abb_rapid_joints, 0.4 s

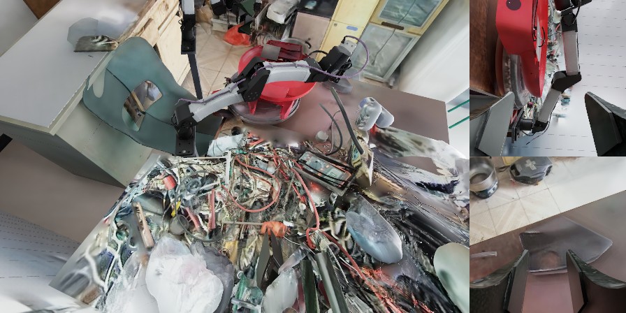R joints 13 162 150 -11 -30 -12, 679 -68 92, 66 67 -35, 71 -71 -1, 44. L joints 11 98 21 73 60 -89, 323 203 152, 65 -76 -4, 7 0 100, 84. Camera 171 -829 810, 3 45 -89, 100 -7 0
T_ROB_R: MoveAbsJ [13.3,162.0,149.6,-11.3,-29.7,-11.8], vmax, fine, tool0;
T_ROB_R: g_MoveTo 43.8;
T_ROB_L: MoveAbsJ [10.9,98.3,20.9,73.0,60.2,-89.4], vmax, fine, tool0;
T_ROB_L: g_MoveTo 83.8;

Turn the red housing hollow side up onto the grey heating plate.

T_ROB_R: MoveAbsJ [13.4,162.2,149.1,-10.0,-29.4,-12.2], vmax, fine, tool0;
T_ROB_L: g_MoveTo 83.5;
